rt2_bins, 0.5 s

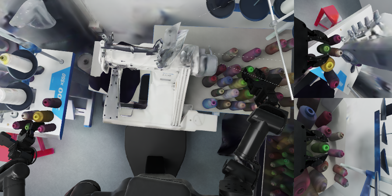R 518 -523 212, 81 0 -59, 0 -100 0, 51. L 189 733 208, 50 43 -75, 65 -76 0, 49. Camera 296 3 1202, 7 5 -100, 1 -100 -5

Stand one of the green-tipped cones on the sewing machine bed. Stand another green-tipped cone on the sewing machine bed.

0 128 128 135 127 128 128 181 128 128 135 129 127 127 183
